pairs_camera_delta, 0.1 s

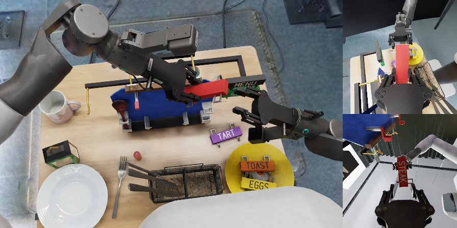R 153 -29 636, -92 -30 -26, -16 88 -44, 41. L 55 -51 619, 79 35 51, -17 91 -37, 30. Camera 912, 0 -36 -93

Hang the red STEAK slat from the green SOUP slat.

R: position x=-7 y=-4 z=-7 rotation rx=+3.7 ry=+0.4 rz=-0.1 grip=+1 | L: position x=-1 y=-2 z=-1 rotation rx=+0.1 ry=+0.0 rz=-0.3 grip=-30
